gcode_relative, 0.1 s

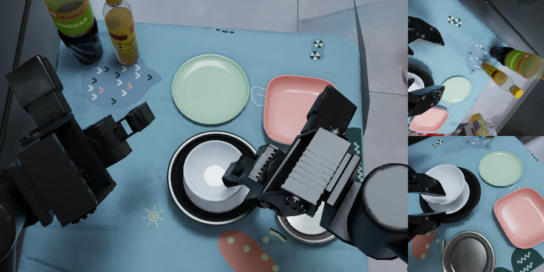R 390 -62 87, 18 28 -94, -47 -82 -33, 4. L 451 123 156, 57 -8 -82, 41 -84 36, 45. Camera 152 -21 924, 35 2 -93, 7 -100 0

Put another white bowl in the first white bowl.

T1 G91 G1 X0.6 Y0.2 Z-2.7 A0.0 B-0.2 C0.1 S0.0
T2 G91 G1 X5.9 Y-6.1 Z-8.6 A-1.7 B1.5 C2.0 S35.6
